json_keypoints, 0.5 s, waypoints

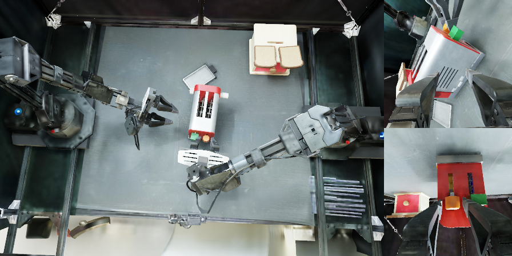R -64 -31 102, 69 -8 -72, 11 99 0, 30. L 8 81 113, -20 -92 -34, -47 40 -79, 41. Camera -277 1 1035, 26 2 -97, 4 -100 -1
{"right": {"points": [-146.8, -21.5, 188.0, -66.7, -55.7, 101.8, -61.0, -6.3, 101.8]}, "left": {"points": [31.9, 190.6, 154.1, -6.2, 92.7, 88.6, 22.4, 68.4, 136.9]}}

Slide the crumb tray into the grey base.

{"right": {"points": [-170.8, -14.7, 229.0, -92.5, -48.7, 141.3, -85.3, -1.2, 142.5]}, "left": {"points": [36.0, 195.1, 160.4, -3.4, 97.8, 94.5, 27.8, 72.8, 142.0]}}
